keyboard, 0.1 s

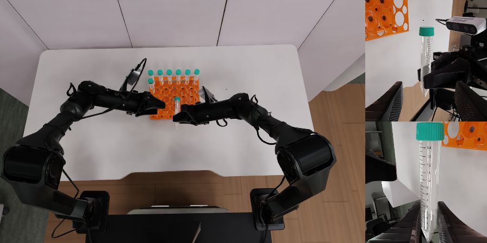R -10 761 253, -86 52 -2, 52 86 -1, 16. L -78 722 278, 86 51 1, 51 -86 2, 52. Camera 921, 1 95 30, 100 -1 0

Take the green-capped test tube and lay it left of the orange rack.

R> x15 L> d11 f6 w5 e1 x1
